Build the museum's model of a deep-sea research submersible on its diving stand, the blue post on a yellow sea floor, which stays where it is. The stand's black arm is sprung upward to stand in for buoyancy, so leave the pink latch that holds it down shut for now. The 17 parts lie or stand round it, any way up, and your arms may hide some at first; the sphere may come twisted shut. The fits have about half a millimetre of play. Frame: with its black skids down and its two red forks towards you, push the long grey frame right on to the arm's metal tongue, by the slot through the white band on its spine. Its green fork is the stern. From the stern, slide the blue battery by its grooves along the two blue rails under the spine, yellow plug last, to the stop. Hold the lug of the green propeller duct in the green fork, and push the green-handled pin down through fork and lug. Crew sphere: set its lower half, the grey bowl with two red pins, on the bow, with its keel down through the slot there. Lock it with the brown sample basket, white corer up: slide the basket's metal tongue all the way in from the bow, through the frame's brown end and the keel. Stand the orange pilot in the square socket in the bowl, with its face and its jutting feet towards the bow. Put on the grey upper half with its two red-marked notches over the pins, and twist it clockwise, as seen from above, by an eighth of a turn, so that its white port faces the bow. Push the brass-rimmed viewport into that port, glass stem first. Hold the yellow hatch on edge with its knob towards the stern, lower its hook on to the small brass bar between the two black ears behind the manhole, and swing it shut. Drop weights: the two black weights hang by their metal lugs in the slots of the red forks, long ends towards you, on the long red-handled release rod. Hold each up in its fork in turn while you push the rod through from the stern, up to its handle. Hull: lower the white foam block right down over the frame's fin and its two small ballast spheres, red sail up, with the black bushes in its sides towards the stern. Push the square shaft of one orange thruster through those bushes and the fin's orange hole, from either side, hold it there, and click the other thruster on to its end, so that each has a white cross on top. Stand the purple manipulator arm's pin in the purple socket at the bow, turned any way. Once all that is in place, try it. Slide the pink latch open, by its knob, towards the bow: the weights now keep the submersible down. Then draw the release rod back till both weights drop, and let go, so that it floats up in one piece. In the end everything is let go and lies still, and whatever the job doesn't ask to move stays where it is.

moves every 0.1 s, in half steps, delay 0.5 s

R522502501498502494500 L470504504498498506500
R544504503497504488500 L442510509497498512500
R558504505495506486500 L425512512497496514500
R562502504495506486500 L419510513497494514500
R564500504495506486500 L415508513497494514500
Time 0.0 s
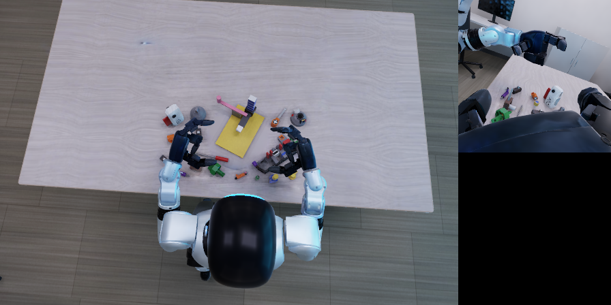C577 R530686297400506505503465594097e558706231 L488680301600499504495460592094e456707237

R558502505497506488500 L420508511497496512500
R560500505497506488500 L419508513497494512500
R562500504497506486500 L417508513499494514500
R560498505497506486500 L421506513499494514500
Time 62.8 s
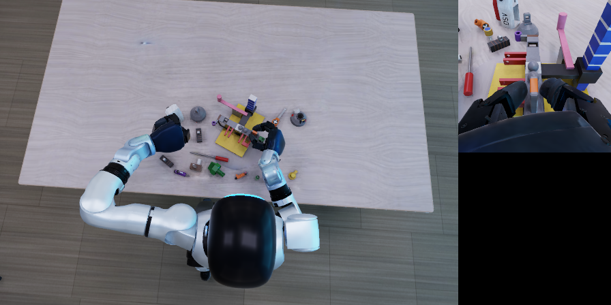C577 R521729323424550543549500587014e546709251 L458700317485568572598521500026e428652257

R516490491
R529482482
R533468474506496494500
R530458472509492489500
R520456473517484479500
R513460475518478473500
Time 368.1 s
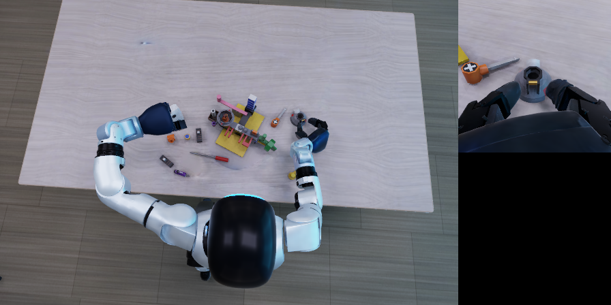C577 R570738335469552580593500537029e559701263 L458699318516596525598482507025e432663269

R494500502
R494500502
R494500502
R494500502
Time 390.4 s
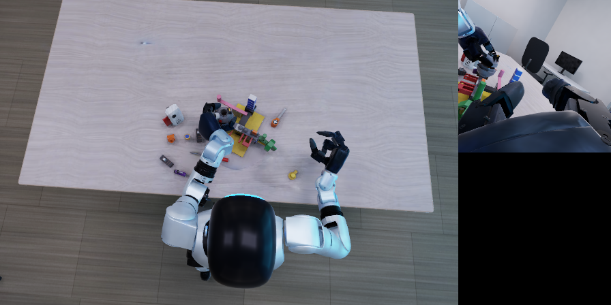C577 R566700311425488565561451562021e574696235 L497717337559551562426503567057e475703268

L522498495500508500490
L522498495500508500490
L522498493500508500490
L524496495502508498490
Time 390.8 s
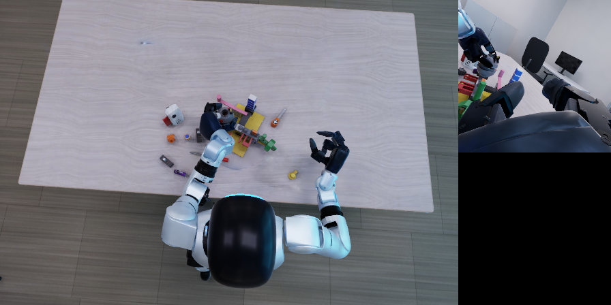C577 R566700311425488565561451562021e574696235 L498717337559552562426503568057e475703269

L524496495502508498490
L524496495502508498490
L524498495500508500490
L524498493500508500490
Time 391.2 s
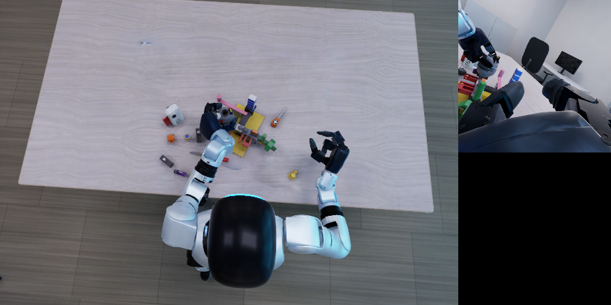C577 R566700311425488565561451562021e574696235 L498717337559552562426503568057e475703269

L518498495500506500490
L516496497502506498490
L514496497502506498490
L514496497
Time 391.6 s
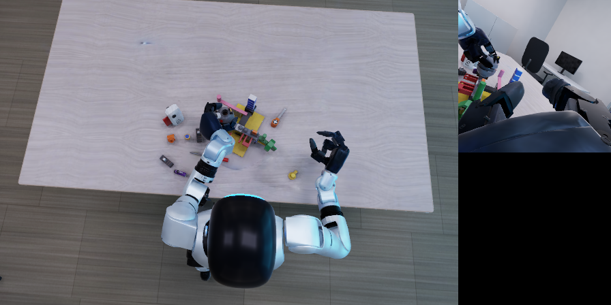C577 R566700311425488565561451562021e574696235 L498717337559552562427503568057e475703269

L516496495
L516496495
L514496495
L514498495
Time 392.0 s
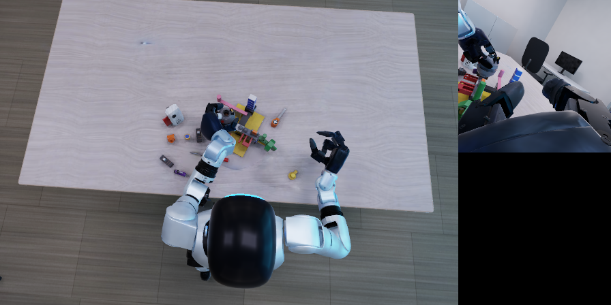C577 R566700311425488565561451562021e574696235 L499717337560552561427503568057e475703269

L514498495
L514498497
L514498497
L514498495
L516498495
L514498495
L514498497
L514498497
L510498497500502500490
L504498498
L504498498
L510498497
L512498497
L512498497
L512498497
L512498497
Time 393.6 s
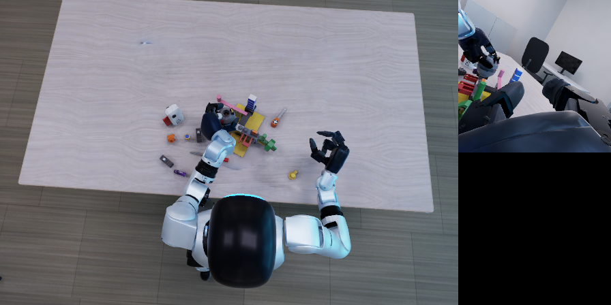C577 R566700311425488565561451562021e574696235 L499717337560552561427503568057e475703269

L512498497
L510498497
L508498498
L506498498
L504498500
L504498500
L504498500
L504498500
L504498498
L504498498
L504498500
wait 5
L500484500
L498466500498498500490
L496466500
L492478500
L496498498
L498506500
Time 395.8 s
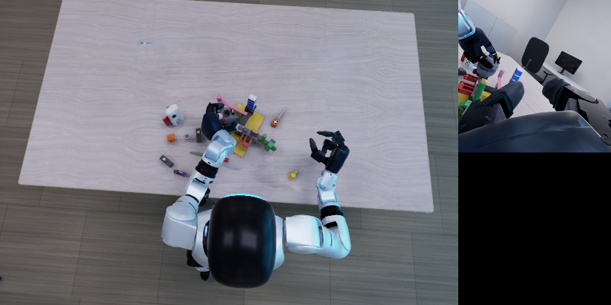C577 R566700311425488565561451562021e574696235 L500716337561552560428503569057e475703269

L500512500
L500512500
L498508498
L498504500
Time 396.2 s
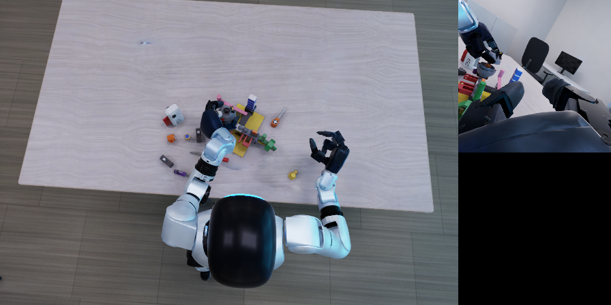C577 R566700311425488565561451562021e574696235 L499712337560553560428503569057e476702270

hold
hold
hold
hold
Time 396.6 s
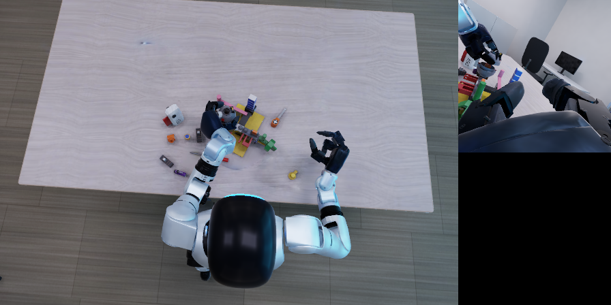C577 R566700311425488565561451562021e574696235 L499714337560552561427504569057e476703270

hold
hold
hold
hold
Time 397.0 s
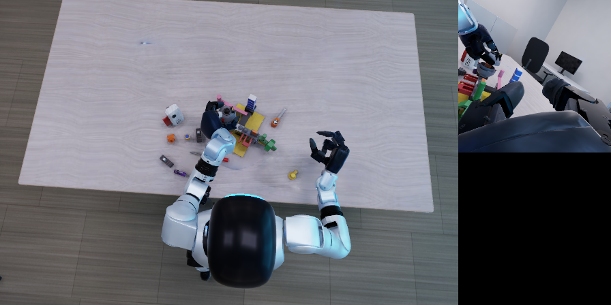C577 R566700311425488565561451562021e574696235 L499714337560552561427504569057e476703270

hold
L496506500
L494510500500498502490
L494512500
L496512502
L500512500498498502490
L500510500
L500506500
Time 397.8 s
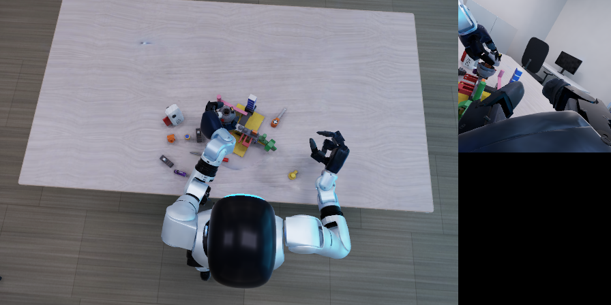C577 R566700311425488565561451562021e574696235 L499715337560552561427504569057e476703269

hold
L502500502
L502500500
hold
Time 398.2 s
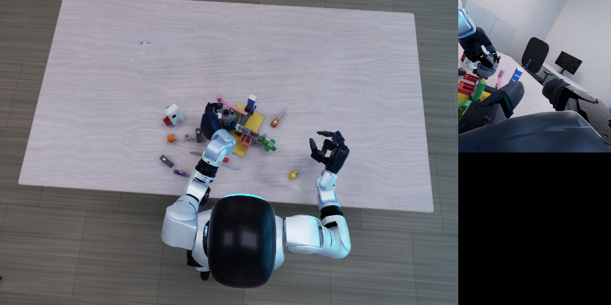C577 R566700311425488565561451562021e574696235 L498717337558554561426503568057e475703269

hold
hold
L498496502502500498490
L496494502
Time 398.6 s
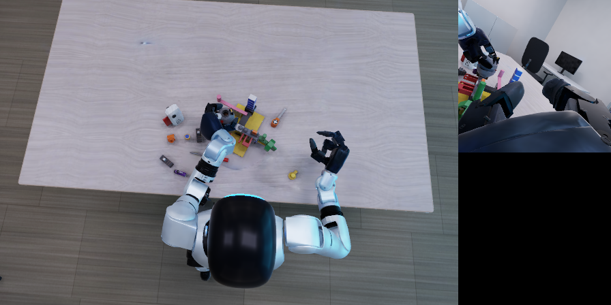C577 R566700311425488565561451562021e574696235 L498718337558554561426503567057e475703269

L498492502
L502492500
L504496500
L502496500
L502498502
L502500502
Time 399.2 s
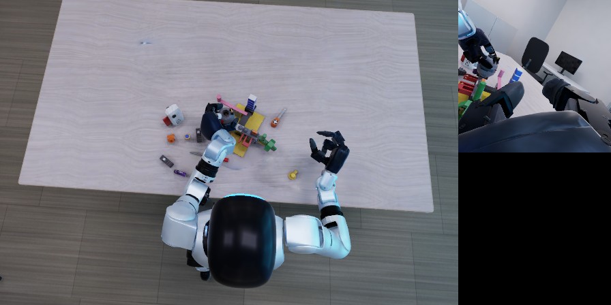C577 R566700311425488565561451562021e574696235 L499717337559553561426503568057e475703269

hold
L502502500
hold
hold
hold
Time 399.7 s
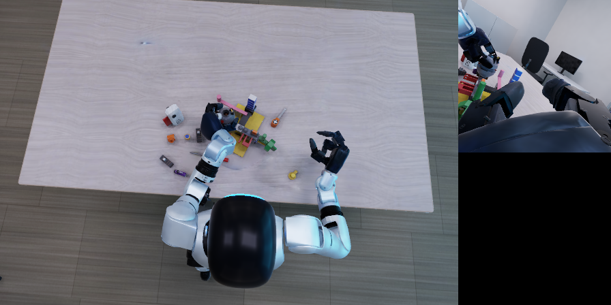C577 R566700311425488565561451562021e574696235 L499717337559553561426503568057e475703269

hold
L496504500
L496504502
L498504502
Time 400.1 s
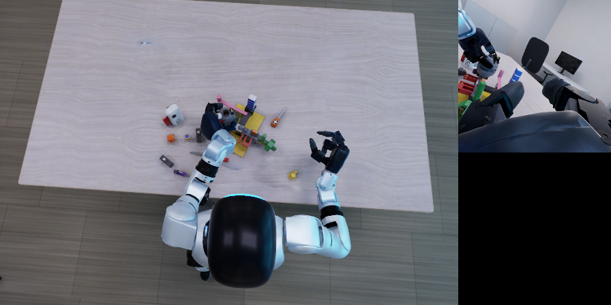C577 R566700311425488565561451562021e574696235 L499717337559553562426503567057e475703269

L498504500
L500502500
L500502500
L500502502
L500504500
hold
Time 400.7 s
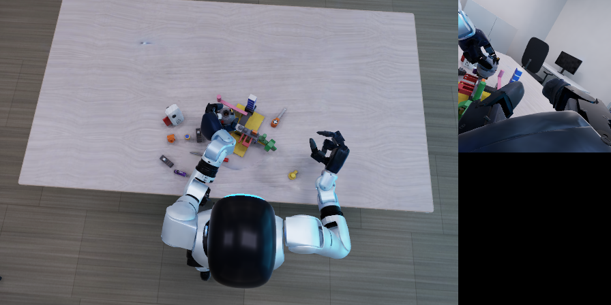C577 R567700311425488565561451562021e574696235 L499718337559553561426504568057e475703269

L500504500
L500504500
L500506500
L500506498
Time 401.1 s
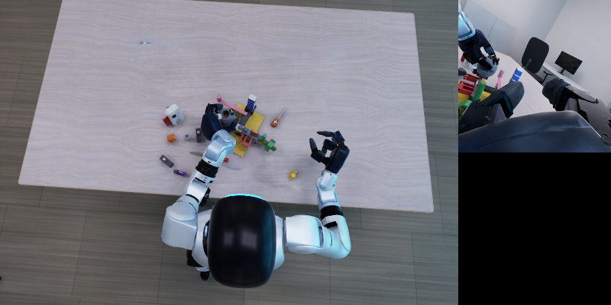C577 R567700311425488565561451562021e574696235 L499718337559552561426504568057e475703269

L500508498
L500508498
L500508498
L500508498
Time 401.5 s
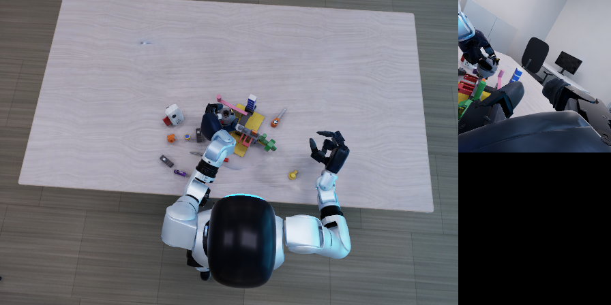C577 R567700311425488565561451562021e574696235 L499718337559552562426503567057e475703269

L500508498
L500500500500500500490
hold
hold
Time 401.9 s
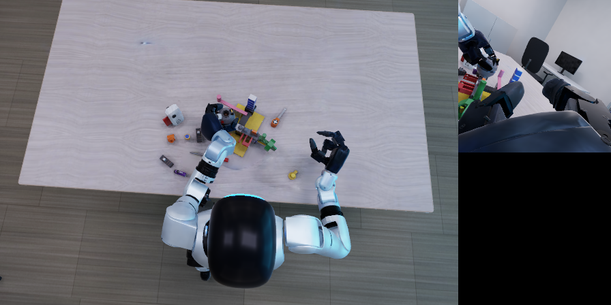C577 R567700311425488565561451562021e574696235 L499719337559552562426503567057e475703268

hold
L500498498
L500496498
L500492498
